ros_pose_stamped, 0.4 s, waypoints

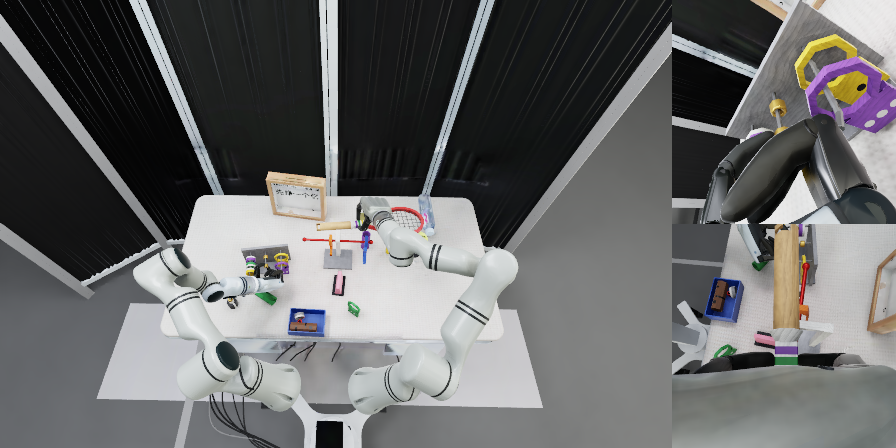R 467 -85 316, -10 58 -81, 99 13 -3, 19, tips -15 99 105, -32 118 133, -29 87 77, -41 86 60, -60 81 54. L 436 242 86, 87 38 -32, -8 -52 -85, 16, tips 15 96 107, 41 111 136, 36 84 80, 49 85 63, 64 81 53. Camera -173 -37 1255, 56 2 -83, 3 -100 -1
right_pose: {position: {x: 0.4673, y: -0.0850, z: 0.3162}, orientation: {x: -0.632, y: -0.711, z: -0.192, w: 0.242}}
right_gripper: {position: 0.0193}
right_thumb: {thumb_x: -0.0146, thumb_y: 0.0989, thumb_z: 0.1053}
right_index: {index_x: -0.0322, index_y: 0.1181, index_z: 0.1332}
right_middle: {middle_x: -0.0286, middle_y: 0.0870, middle_z: 0.0774}
right_ring: {ring_x: -0.0408, ring_y: 0.0858, ring_z: 0.0598}
right_little: {little_x: -0.0599, little_y: 0.0810, little_z: 0.0544}
left_pose: {position: {x: 0.4363, y: 0.2416, z: 0.0861}, orientation: {x: -0.765, y: 0.277, z: -0.421, w: 0.402}}
left_gripper: {position: 0.0158}
left_thumb: {thumb_x: 0.0149, thumb_y: 0.0963, thumb_z: 0.1072}
left_index: {index_x: 0.0406, index_y: 0.1105, index_z: 0.1355}
left_middle: {middle_x: 0.0356, middle_y: 0.0843, middle_z: 0.0805}
left_ring: {ring_x: 0.0485, ring_y: 0.0854, ring_z: 0.0633}
left_little: {little_x: 0.0642, little_y: 0.0810, little_z: 0.0533}

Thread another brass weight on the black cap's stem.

right_pose: {position: {x: 0.4670, y: -0.0843, z: 0.3165}, orientation: {x: -0.633, y: -0.710, z: -0.192, w: 0.241}}
right_gripper: {position: 0.0000}
right_thumb: {thumb_x: -0.0151, thumb_y: 0.0981, thumb_z: 0.1070}
right_index: {index_x: -0.0322, index_y: 0.1180, index_z: 0.1332}
left_pose: {position: {x: 0.4098, y: 0.2387, z: 0.0867}, orientation: {x: -0.802, y: 0.290, z: -0.366, w: 0.373}}
left_gripper: {position: 0.0000}
left_little: {little_x: 0.0641, little_y: 0.0810, little_z: 0.0532}
